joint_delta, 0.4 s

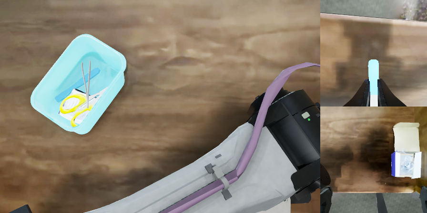R joints 15 75 92 -80 8 13, 275 -260 309, 47 -2 -89, -1 -100 2, 90. L joints -58 136 118 -75 -3 117, 242 -64 62, 1 8 -100, -8 99 8, 7. Camera 148 -2 700, 30 8 -95, 2 -100 -8

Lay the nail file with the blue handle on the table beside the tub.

L493567527521498520495
